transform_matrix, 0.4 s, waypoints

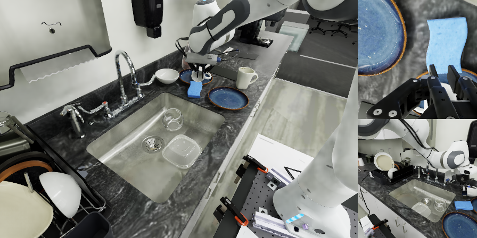R 587 -299 121, 7 -25 -97, 93 38 -3, 21. Camera 203 456 543, 42 -63 -66, -81 -59 5
matrix: -0.372 0.926 0.066 0.587 0.892 0.376 -0.251 -0.299 -0.257 -0.035 -0.966 0.121; gripper: 0.021

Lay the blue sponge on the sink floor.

matrix: -0.286 0.956 0.073 0.602 0.923 0.295 -0.246 -0.305 -0.257 -0.002 -0.967 0.119; gripper: 0.022
